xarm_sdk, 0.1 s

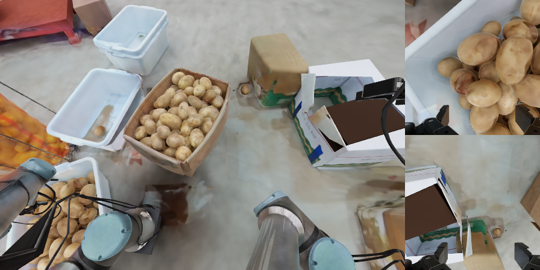R 377 -367 604, 47 2 -88, 1 100 3, 88. L 99 676 256, 18 5 -98, -98 12 -17, 88. Camera 82 17 933, 44 8 -90, 11 -99 -4
right.set_servo_cartesian([376.8, -367.1, 603.6, 177.8, 28.0, 178.2])
right.set_gripper_position(850)
left.set_servo_cartesian([99.2, 675.6, 256.3, -169.9, 4.0, -96.1])
left.set_gripper_position(850)

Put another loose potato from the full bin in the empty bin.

left.set_servo_cartesian([87.8, 672.4, 253.1, -169.6, 4.2, -95.8])
